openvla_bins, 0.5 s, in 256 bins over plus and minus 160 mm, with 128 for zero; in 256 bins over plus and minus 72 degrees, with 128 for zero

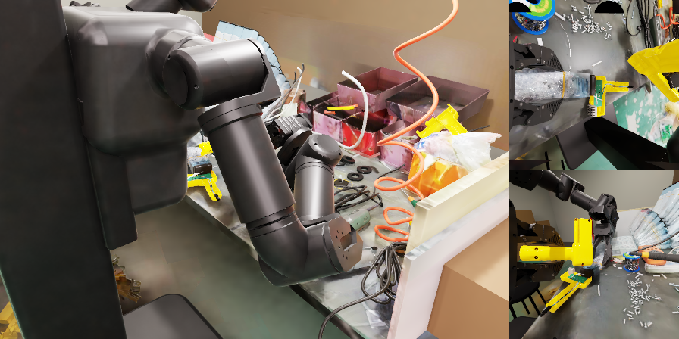R -94 -61 1087, -68 5 73, 22 97 14, 30. L -174 -35 1301, 20 97 -13, -94 15 -30, 54. Camera 602, 0 -88 -47

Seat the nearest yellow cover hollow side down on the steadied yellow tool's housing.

134 143 131 125 131 114 0 128 128 128 128 128 128 30
